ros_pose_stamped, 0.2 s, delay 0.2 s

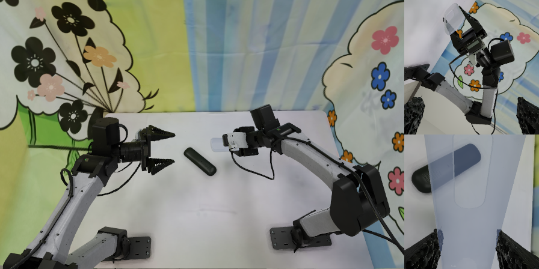R 317 -106 134, 30 57 -77, 91 6 40, 52. L 239 106 279, 17 -95 -28, 54 -15 83, 90. Camera -91 15 898, 52 -1 -86, -6 -100 -3
right_pose: {position: {x: 0.3171, y: -0.1059, z: 0.1340}, orientation: {x: -0.597, y: -0.726, z: -0.333, w: 0.070}}
right_gripper: {position: 0.0516}
left_pose: {position: {x: 0.2389, y: 0.1058, z: 0.2790}, orientation: {x: 0.749, y: 0.277, z: -0.106, w: 0.592}}
left_gripper: {position: 0.0899}

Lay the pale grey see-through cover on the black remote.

right_pose: {position: {x: 0.3040, y: -0.0420, z: 0.1979}, orientation: {x: -0.470, y: -0.705, z: -0.524, w: 0.089}}
right_gripper: {position: 0.0397}
left_pose: {position: {x: 0.2382, y: 0.1057, z: 0.2789}, orientation: {x: 0.749, y: 0.277, z: -0.108, w: 0.592}}
left_gripper: {position: 0.0903}
